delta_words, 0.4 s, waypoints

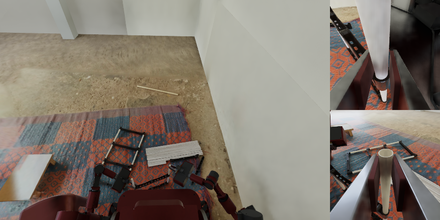R 74 1087 456, -78 33 53, 56 0 83, 12. L -198 1222 362, 83 48 -27, -32 1 -95, 16. Camera 1460, 2 73 69, 100 -3 0

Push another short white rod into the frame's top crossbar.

R down 6 away 1 tipaway 0 close 12 L left 1 down 2 tipleft 1 close 1
